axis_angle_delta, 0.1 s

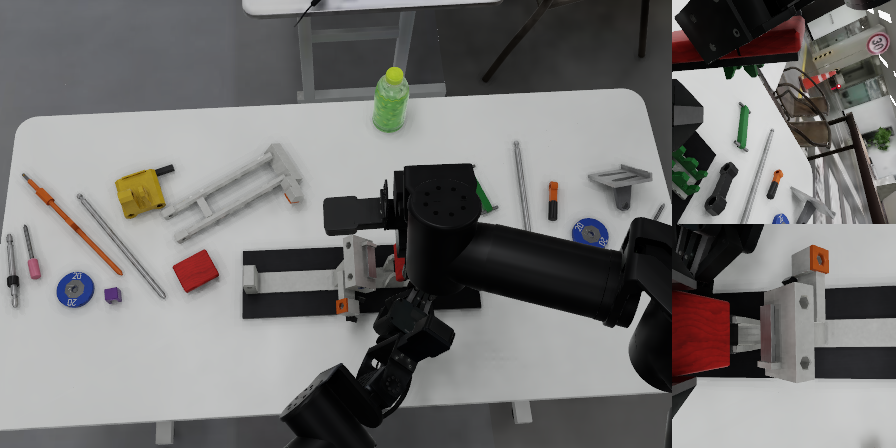R 482 -107 149, 0 -2 -100, 100 -3 0, 64. L 455 -141 91, 84 -48 -24, -53 -77 -34, 0. Camera 154 25 1107, 37 -2 -93, -6 -100 0

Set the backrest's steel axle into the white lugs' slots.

right position: 0.0 0.2 -0.5; rotation: 0.31 0.39 -0.86 0.1; gripper: 2.3
left position: 0.0 0.0 0.0; rotation: -0.52 0.39 -0.76 0.1
